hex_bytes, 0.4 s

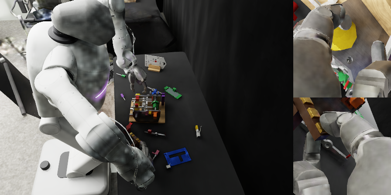R -20 949 578, -24 0 97, -1 -100 0, 10, tips -41 -86 193, -40 -102 193, -24 -78 97, -5 -82 91, 16 -87 80. L -50 976 975, -9 91 -40, 100 9 -2, 47, tips -50 67 199, -48 123 199, -25 77 99, -5 79 94, 14 83 85. Camera 1058, 0 73 69, 100 0 0

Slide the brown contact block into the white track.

76289B8327FA7C67E7FFF8008008008008008008008008008008008008008008007D580B7B084C78D75B798800800800800800800800800800800800800800800800
